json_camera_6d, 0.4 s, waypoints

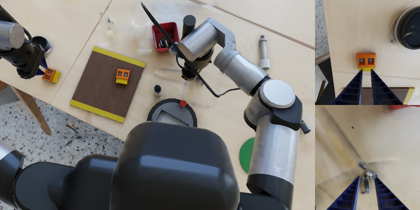R 142 -118 1019, 0 21 98, 61 -77 17, 33. L -416 -127 975, 0 21 98, 30 -93 20, 19. Camera 983, 0 -22 -98
{"right": {"position": [0.142, -0.118, 1.019], "rotation": [-0.793, -0.596, 0.129, 0.610, -0.774, 0.170], "gripper": 0.033}, "left": {"position": [-0.416, -0.127, 0.975], "rotation": [-0.953, -0.294, 0.067, 0.301, -0.931, 0.204], "gripper": 0.019}}

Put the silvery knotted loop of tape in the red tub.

{"right": {"position": [0.141, -0.118, 1.019], "rotation": [-0.793, -0.596, 0.129, 0.610, -0.774, 0.170], "gripper": 0.031}, "left": {"position": [-0.416, -0.127, 0.975], "rotation": [-0.954, -0.294, 0.067, 0.301, -0.931, 0.205], "gripper": 0.018}}
